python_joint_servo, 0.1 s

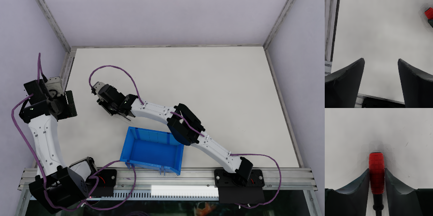R joints 62 153 133 -20 6 3, 333 275 29, 45 63 -63, 82 -57 2, 21. L joints 26 59 56 -50 8 11, 231 395 172, 60 13 -79, 21 -98 0, 49. Camera -177 -11 942, 48 2 -88, 1 -100 -2
right.servo_j([1.074, 2.671, 2.323, -0.346, 0.096, 0.057])
right.gripper.move(0.021)
left.servo_j([0.453, 1.022, 0.972, -0.879, 0.145, 0.198])
left.gripper.move(0.049)

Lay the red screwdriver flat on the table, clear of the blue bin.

right.servo_j([1.093, 2.708, 2.362, -0.276, 0.031, 0.031])
right.gripper.move(0.000)
left.gripper.move(0.048)
